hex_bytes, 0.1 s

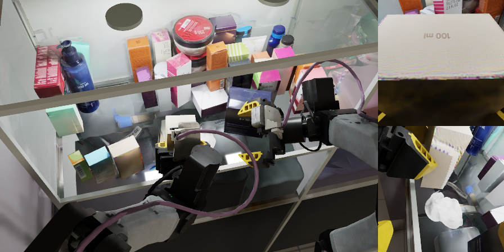R 125 685 440, -91 39 14, 3 -28 96, 94. L -19 703 421, -13 40 91, 99 8 10, 63. Camera 820, 0 83 56, 100 0 0

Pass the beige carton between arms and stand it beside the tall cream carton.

8008008008008008000107C77E181C8A57E977270B
